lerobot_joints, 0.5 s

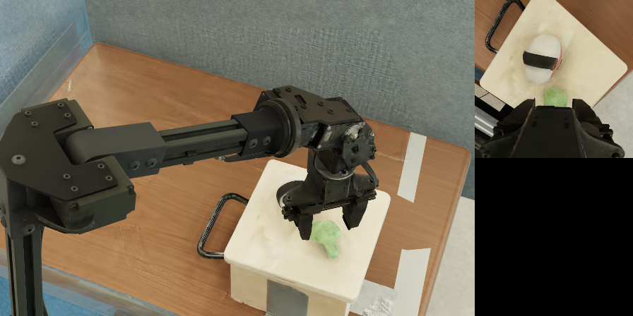R joints -32 11 11 2 69 -76, 281 -170 139, -3 1 -100, 69 -73 -3, 43. Camera -190 -299 800, 58 29 -76, 44 -90 0
{"j1.pos": -32.1, "j2.pos": 10.6, "j3.pos": 10.8, "j4.pos": 1.9, "j5.pos": 68.8, "j6.pos": -75.7, "grip.pos": 85}

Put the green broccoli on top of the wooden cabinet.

{"j1.pos": -31.9, "j2.pos": 6.5, "j3.pos": 5.1, "j4.pos": 1.5, "j5.pos": 76.4, "j6.pos": -75.0, "grip.pos": 86}
